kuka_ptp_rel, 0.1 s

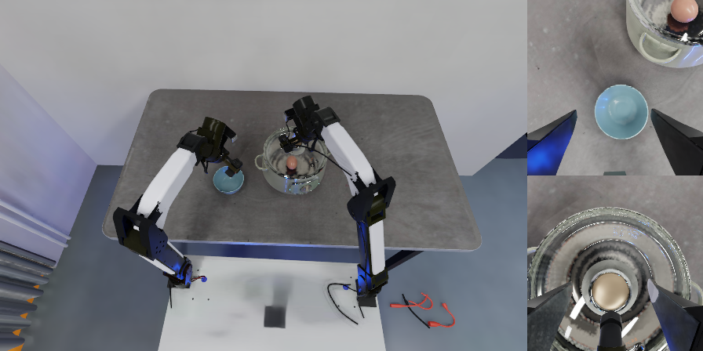R joints 30 121 127 -69 0 -1, 444 -63 194, 36 20 -91, 49 -87 0, 81. L joints -20 88 85 -57 0 22, 358 177 204, 44 -17 -88, -62 -77 -16, 80. Camera -164 21 987, 51 3 -86, 5 -100 -1

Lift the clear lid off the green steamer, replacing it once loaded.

R: PTP_REL {A1 -0.02, A2 -0.21, A3 -0.97, A4 0.84, A5 -0.01, A6 -0.01}
R: GRIP(80.2)
L: GRIP(79.5)
